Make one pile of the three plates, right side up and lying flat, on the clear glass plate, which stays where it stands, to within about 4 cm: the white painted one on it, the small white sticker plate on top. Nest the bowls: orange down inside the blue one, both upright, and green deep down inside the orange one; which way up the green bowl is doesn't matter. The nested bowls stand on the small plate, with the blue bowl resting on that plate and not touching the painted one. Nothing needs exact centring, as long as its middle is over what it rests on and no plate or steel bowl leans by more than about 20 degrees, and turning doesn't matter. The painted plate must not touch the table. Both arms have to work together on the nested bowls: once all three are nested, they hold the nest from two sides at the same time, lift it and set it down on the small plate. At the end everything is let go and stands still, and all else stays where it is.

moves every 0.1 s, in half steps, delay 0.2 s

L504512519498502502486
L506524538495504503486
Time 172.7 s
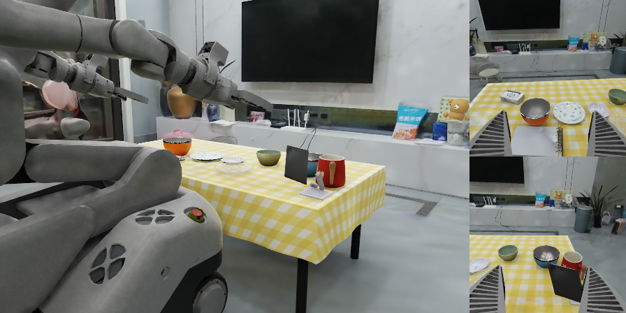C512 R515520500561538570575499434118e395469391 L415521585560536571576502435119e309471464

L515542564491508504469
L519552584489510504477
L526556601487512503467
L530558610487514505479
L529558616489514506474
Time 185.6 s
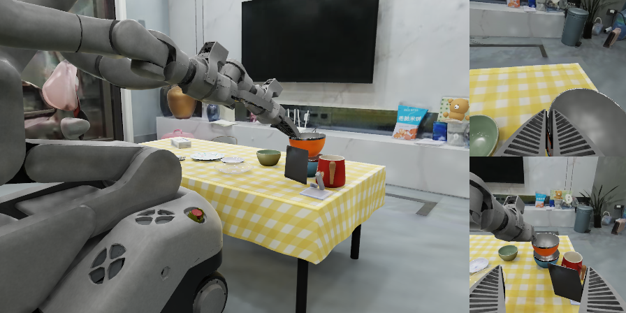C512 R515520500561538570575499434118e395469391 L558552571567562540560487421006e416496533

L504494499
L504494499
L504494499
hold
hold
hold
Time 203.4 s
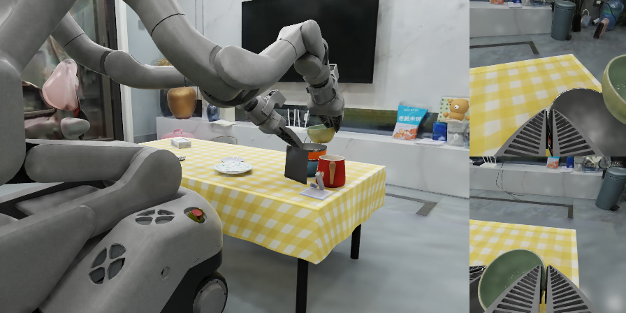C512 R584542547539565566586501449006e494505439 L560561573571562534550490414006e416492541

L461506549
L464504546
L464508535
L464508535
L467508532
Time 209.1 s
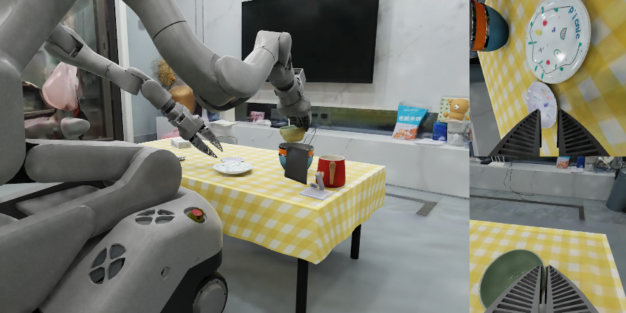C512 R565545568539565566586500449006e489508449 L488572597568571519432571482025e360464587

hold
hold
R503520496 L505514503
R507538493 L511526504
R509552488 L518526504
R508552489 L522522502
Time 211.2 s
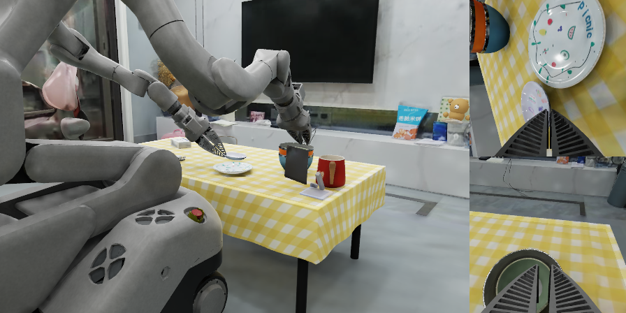C512 R564553566537565567588498452019e490507441 L494571596571569516433572484003e363466587

R522474435476452468512 L489486406500518488497e462516488
R533474431477450465513 L489512406500512492497e477534483
R534470434479448463509 L486534411498506498497
R530472435477448463509 L489536432
R529478430477448465506 L494528448
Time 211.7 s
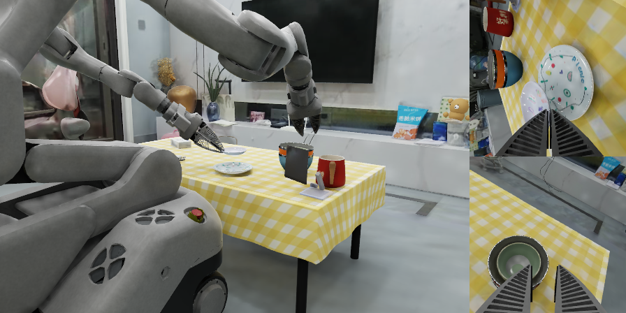C512 R566544554524568570595470495037e506491423 L492568576578562507438578495003e356467585

R527476436478450467506 L497516473
R527476440480454469500 L500506490
R520480453482464476500e505476485
R517484465488472481500e497498495
R502502482493486493500
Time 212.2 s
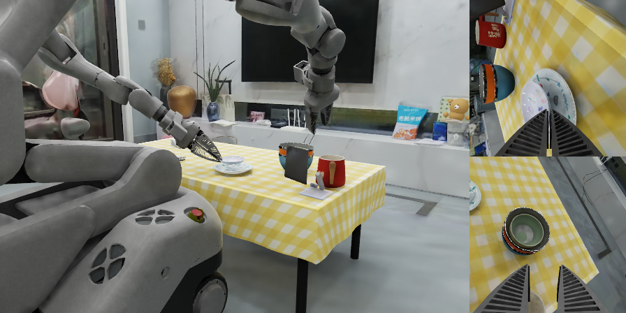C512 R572538540515575565577450540043e513474412 L491572569578562507438578495002e357472583

R500508492
R503504496
R503502496
R503502496
hold
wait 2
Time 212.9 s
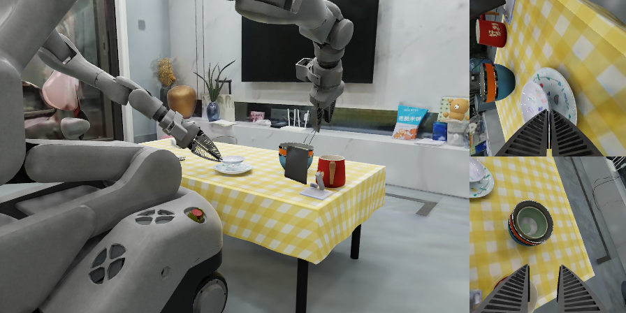C512 R572538537514576564573449546043e513474412 L491572569578562507438578494002e357472583

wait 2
L502512500502502498498
L504526503507504497498
L502532498
Re489528506 L501530494
Re489528506 L501516494
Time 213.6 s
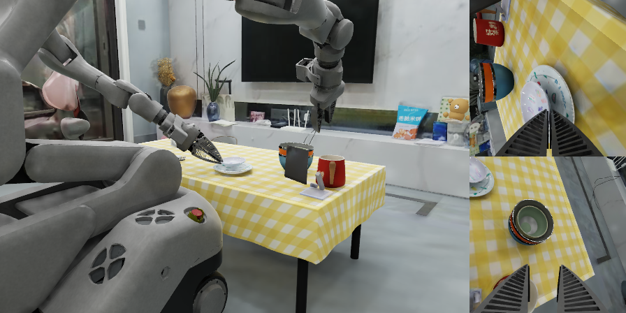C512 R572538537514576564572448546043e513475412 L492576571579561508439579498002e358473583

R492512500 L499508494
R500504498 L503498495500502500514
R504494501 L507494495500502500514
R502496500 L487480495500502502511
Re488526508 L466472495
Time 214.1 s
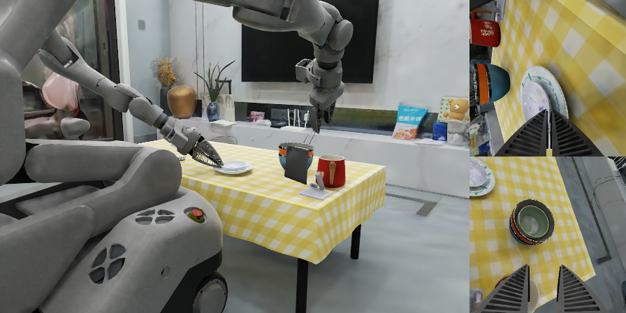C512 R572538537514576564572448546043e512477413 L493577570579561508439580498013e359474583

Re488528508 L500466512491492504511
R494508501 L540468525480482506511
R502500498 L593462534472476506517
R504498499 L619472535467472510512
R498526512 L636470534467472510513e612522492
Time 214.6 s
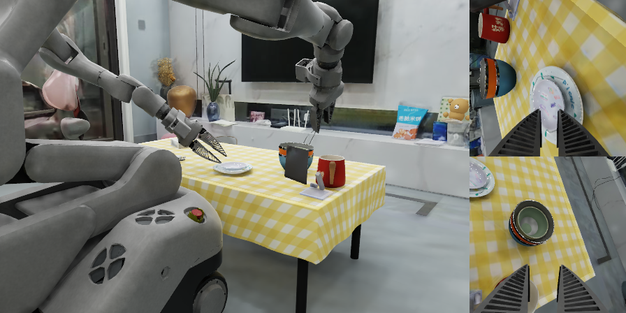C512 R572538538514576564573449546043e510481414 L497570572575566507436575481029e363472583

R491554523e481546525 L637470530465472509508e620518482
R482584539e476560538 L627480520465472509507
R475604552 L625476520467474510500
R480584549 L603474517474480507500
R487558542 L581476513481486504500
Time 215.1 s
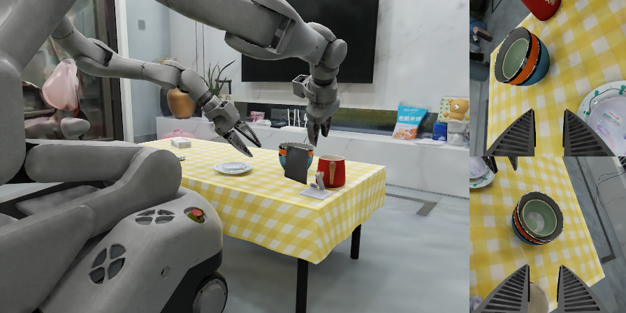C512 R569556542514577562573449546043e508488419 L528566582567574505440558445044e388474581

R495526525 L544486503489494502500
R495504513 L521486496
R500494508 L505492495
R499496506 L503494496
R499496506 L503494496
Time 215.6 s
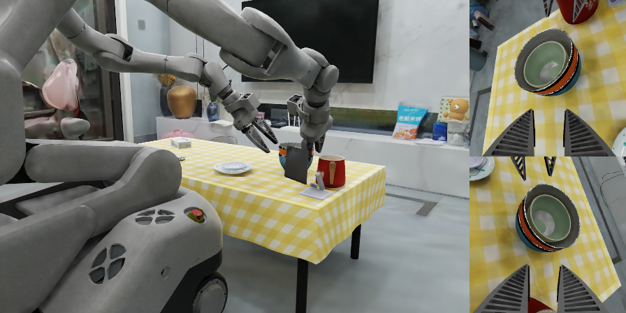C512 R568563547514576563573449546043e505494424 L538563584565576504442552437044e402471577

R499496504 L503494496
R499496504 L502496498
R500496502
hold
hold
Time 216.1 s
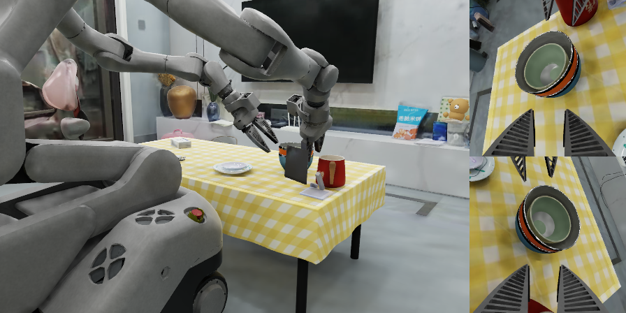C512 R567563547514576563573449546043e505494425 L538563583565576503442552437044e402471576

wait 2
R505518515 L516518503
R510538531 L531536506
R510542543 L541542498
R509534547 L544538493
R500522541 L539526488
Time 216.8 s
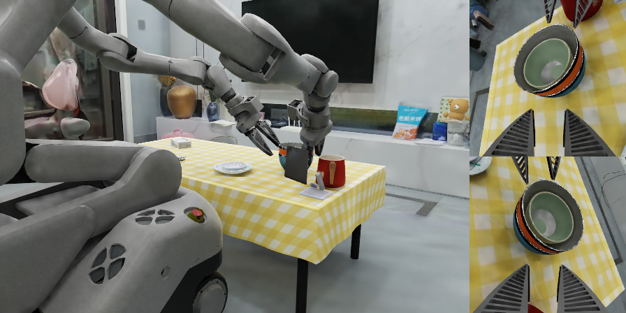C512 R569569552514576563572449546043e504496430 L542569585565576503443551436044e408471573

R493514535 L532516482
R488508526 L525506479
R488504520 L521502480
R487500516 L514498482
R485500513 L510496484
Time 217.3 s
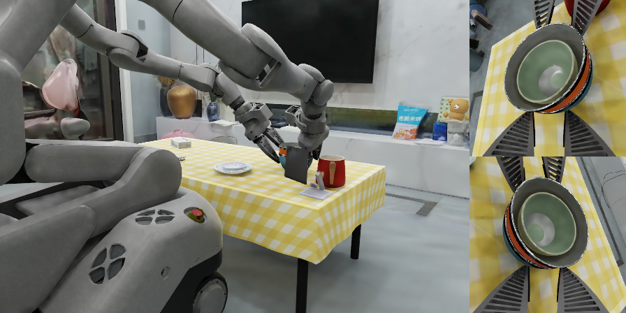C512 R569573558515576563572448546043e504498437 L549573583565576503443551436044e417470566

R485474513 L509472486
R483448513 L509446486
R485438513 L511438486
R483446513 L509444488
R483470511 L509466486
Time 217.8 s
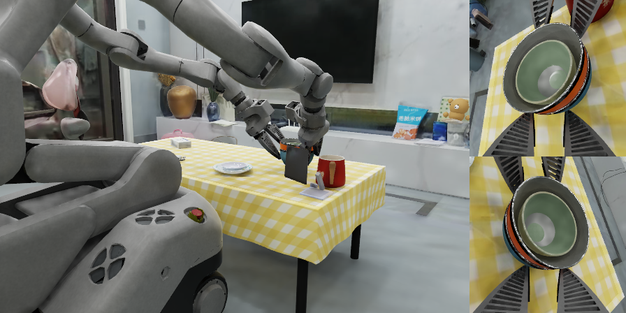C512 R569566558516577562572448546043e505497437 L549566583564576504443552437044e416469567

R483486511 L509484486
R483496511 L508492483
R483496511 L507492485
R483496511 L507492485
R483496511 L508494483
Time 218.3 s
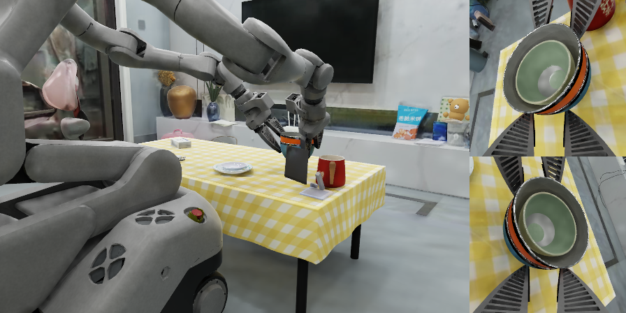C512 R569563559516576562572448546043e506496436 L549563583565576504442552437044e414467570

R483496511 L510494484
R483496511 L509494486
R464492525 L488490498
R445490538 L469486510
R418488550 L444486523
R403488554 L429488528
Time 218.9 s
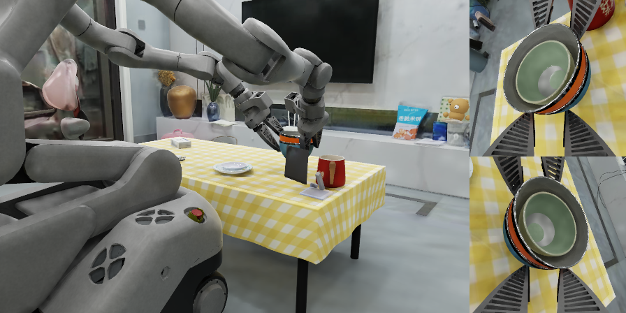C512 R566562561516576563573448545043e505497436 L546562585565576504443552437044e409468573

R388492546 L416492521
R382496537 L408496512
R377500520 L403500494
R376504507 L402504482
R377510491 L403508466e400524508
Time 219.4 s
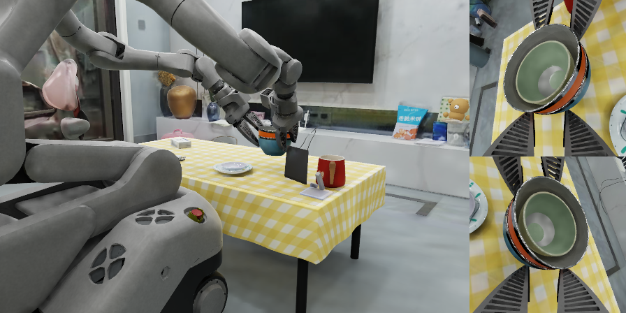C512 R546559569516576563572447545043e500501436 L525559593565576504443553437044e388470582

R379512481 L405510456e402524500
R379518471 L405518446
R382518467 L410518443
R397520473 L425520448
R411524477 L438524455
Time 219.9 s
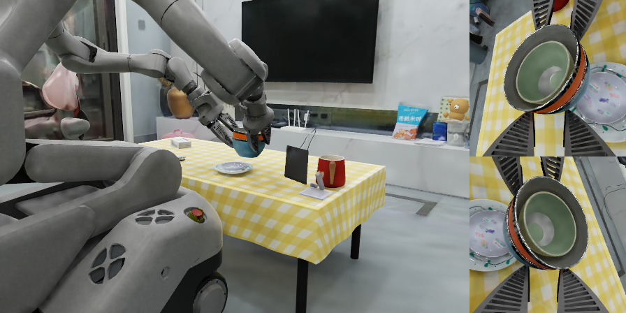C512 R522561563517576563572447544043e493505429 L502560587565576505443553437044e367473584

R439528489e467514481 L466528464
R462532498e471514490 L489532473
R475534503 L502530478
R479532504 L506526479
R481518504 L509514477
